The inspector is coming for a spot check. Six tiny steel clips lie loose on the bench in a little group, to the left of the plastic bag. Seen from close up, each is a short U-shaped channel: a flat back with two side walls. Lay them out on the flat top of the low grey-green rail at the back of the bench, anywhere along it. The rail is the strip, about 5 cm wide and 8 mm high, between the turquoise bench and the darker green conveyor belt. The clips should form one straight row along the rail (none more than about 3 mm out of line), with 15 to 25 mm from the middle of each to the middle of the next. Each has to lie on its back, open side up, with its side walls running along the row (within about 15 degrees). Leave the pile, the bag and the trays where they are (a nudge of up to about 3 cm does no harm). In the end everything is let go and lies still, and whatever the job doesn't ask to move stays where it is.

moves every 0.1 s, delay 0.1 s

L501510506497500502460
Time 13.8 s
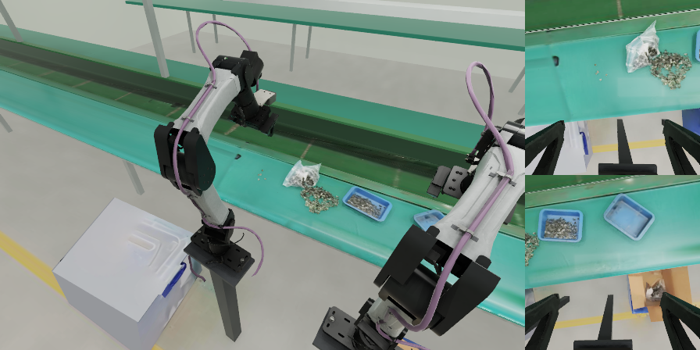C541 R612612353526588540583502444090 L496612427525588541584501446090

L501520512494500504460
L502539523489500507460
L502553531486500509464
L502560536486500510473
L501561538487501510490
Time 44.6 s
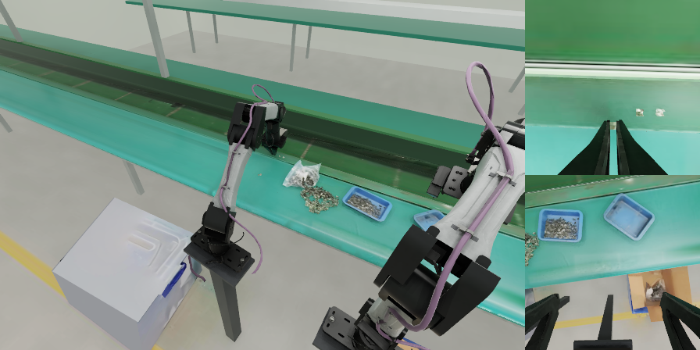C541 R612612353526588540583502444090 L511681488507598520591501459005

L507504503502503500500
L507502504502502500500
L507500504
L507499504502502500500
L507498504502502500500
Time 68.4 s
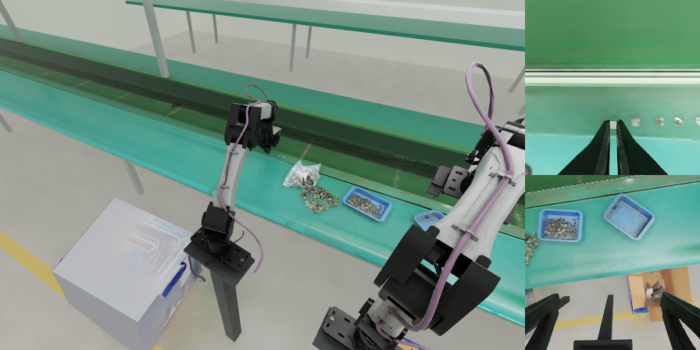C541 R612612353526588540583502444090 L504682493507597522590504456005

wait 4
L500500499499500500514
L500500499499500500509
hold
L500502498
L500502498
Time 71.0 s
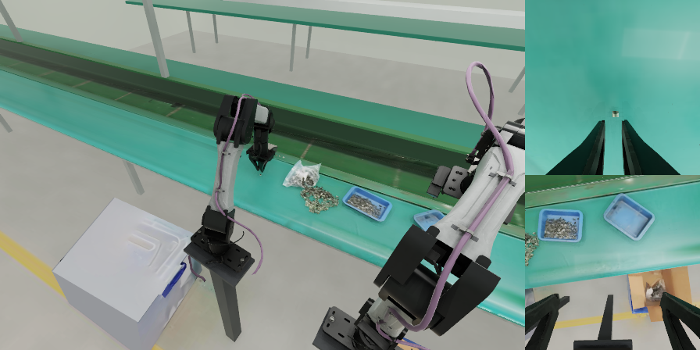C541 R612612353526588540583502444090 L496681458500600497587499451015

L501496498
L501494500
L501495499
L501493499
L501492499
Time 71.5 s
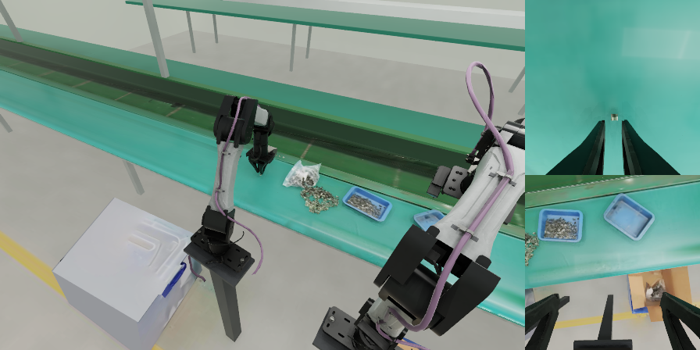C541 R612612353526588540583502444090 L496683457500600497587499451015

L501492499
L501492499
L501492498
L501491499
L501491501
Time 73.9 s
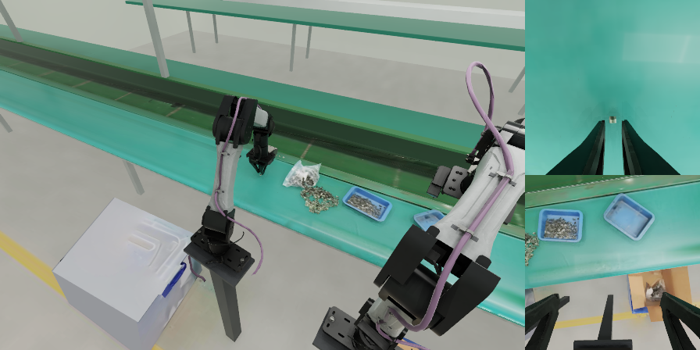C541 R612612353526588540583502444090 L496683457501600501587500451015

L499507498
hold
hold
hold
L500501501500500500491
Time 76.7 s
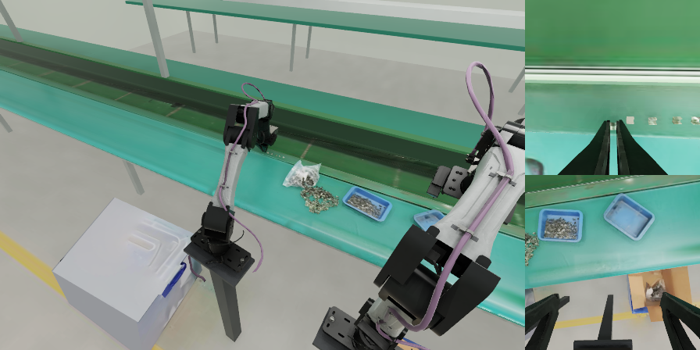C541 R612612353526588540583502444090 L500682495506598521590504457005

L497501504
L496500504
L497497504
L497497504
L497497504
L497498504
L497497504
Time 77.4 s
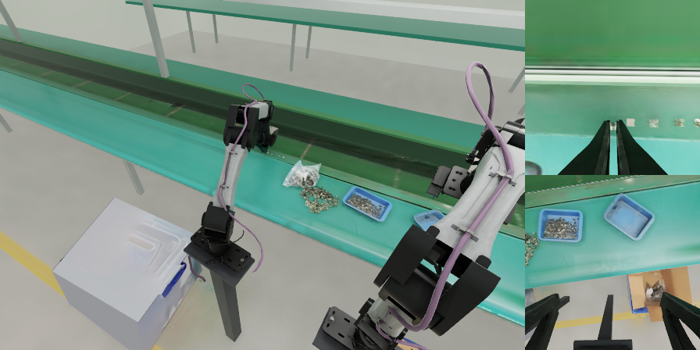C541 R612612353526588540583502444090 L500683495506598520590504457005

L497498504
L497497504
L497497503
L499498502
L500498500
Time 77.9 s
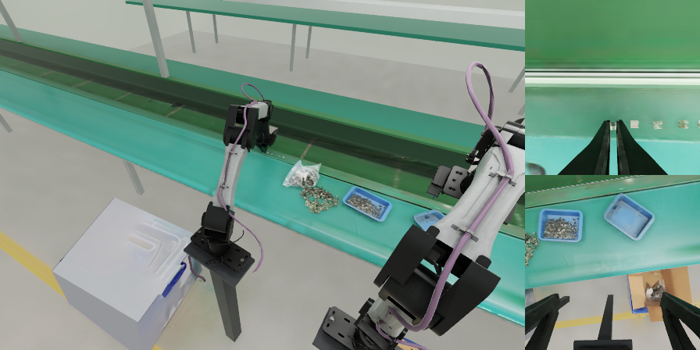C541 R612612353526588540583502444090 L499683496506598521590504456005

L501498500
L501498500
L501498500
L501498500
L501498500
L501498500
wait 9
L500499500501500499514
L500499500500500499509
hold
L502499498
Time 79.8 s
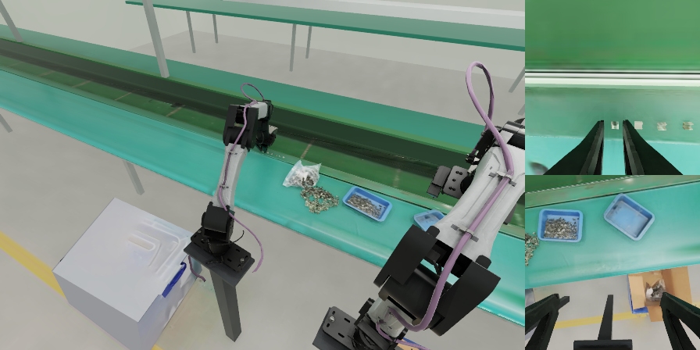C541 R612612353526588540583502444090 L499683496505597522590506457016

L501499498
L502499498
L501499498
L501493499
L501487499
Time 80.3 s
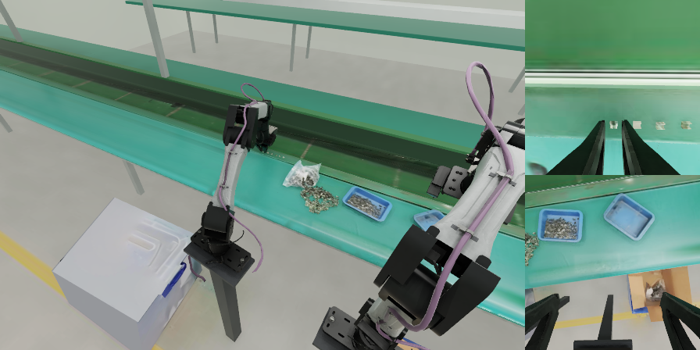C541 R612612353526588540583502444090 L499683496505597522590505457015

L503470497
L506456497
L518453484
L529456471501500498500
L537468461
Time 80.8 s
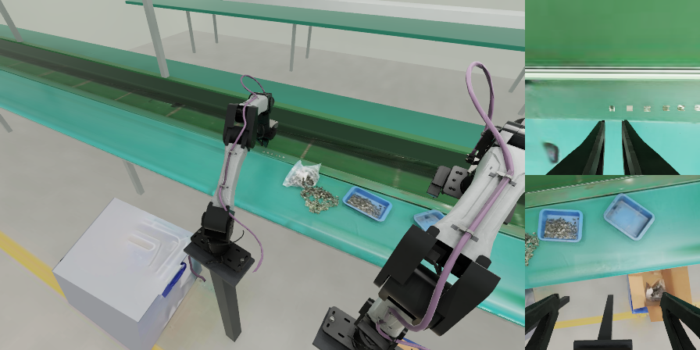C541 R612612353526588540583502444090 L501673494506598521590504456015

L538480462500500498500
L527491474500498498500
L517497486501496498500
L507498497502496498500
L502495503503496498500
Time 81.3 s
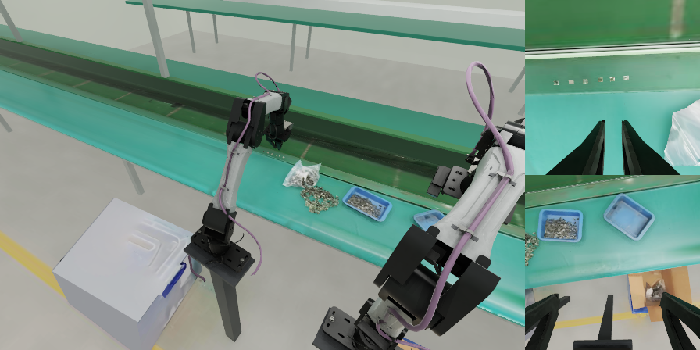C541 R612612353526588540583502444090 L514668480508598518588501453015

L502492505504497498500
L502491505504498499500
L501492504503498499500
L501492504503499499500
L500493504503499499500
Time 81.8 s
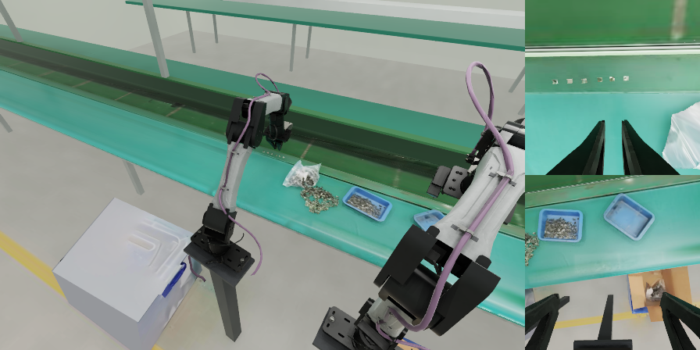C541 R612612353526588540583502444090 L514668480508598518589501455015

L500495503
L500498502
hold
L499503499
L499503499
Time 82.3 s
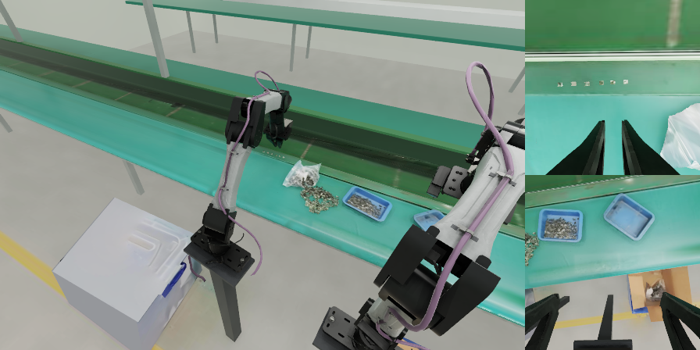C541 R612612353526588540583502444090 L515666481509597521590501456015

L499503499
hold
hold
hold
hold
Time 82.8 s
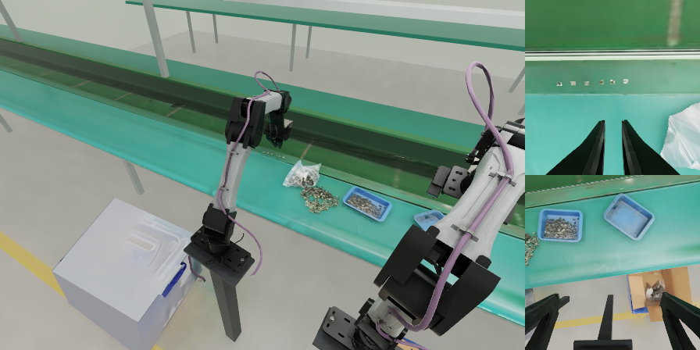C541 R612612353526588540583502444090 L515666481509597521590501456015

hold
hold
hold
hold
hold
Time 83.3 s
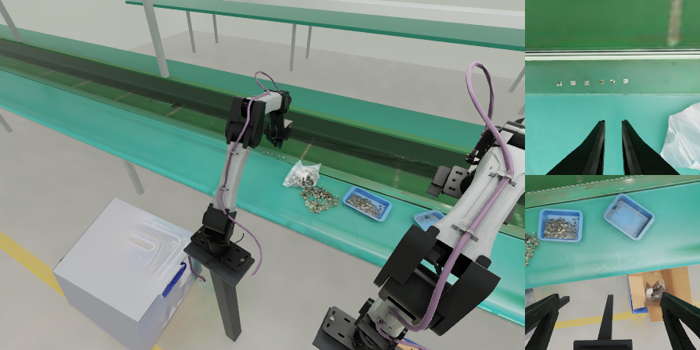C541 R612612353526588540583502444090 L515666481509597521590501456015

hold
hold
hold
hold
hold
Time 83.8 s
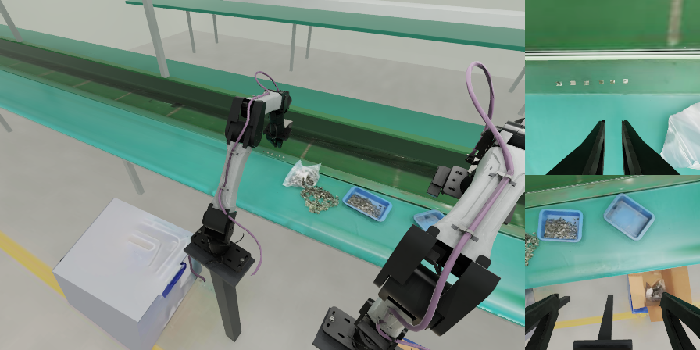C541 R612612353526588540583502444090 L515666481509597521590501456015

done
